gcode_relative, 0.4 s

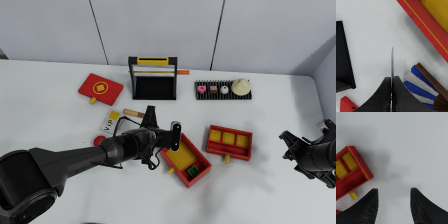R 272 -353 143, 28 8 -96, -66 -71 -25, 35. L 373 27 71, 54 -6 -84, -84 7 -55, 2. Camera 11 -37 827, 50 2 -87, 5 -100 0

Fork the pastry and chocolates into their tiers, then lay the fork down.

T1 G91 G1 X17.2 Y41.4 Z0.8 A7.7 B2.8 C-5.6 S34.8
T2 G91 G1 X-13.8 Y13.7 Z4.3 A6.2 B-0.5 C-8.1 S0.0
